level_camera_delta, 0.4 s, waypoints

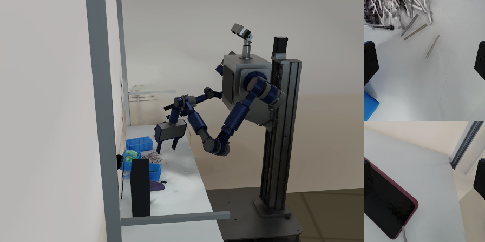R -95 736 2176, -92 38 -10, -22 -29 93, 86. L -83 768 1678, -21 93 30, 84 1 55, 86. Camera 858, 0 34 94, 100 0 0

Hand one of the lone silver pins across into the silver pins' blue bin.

R500500500500500500500 L503503505499503499500
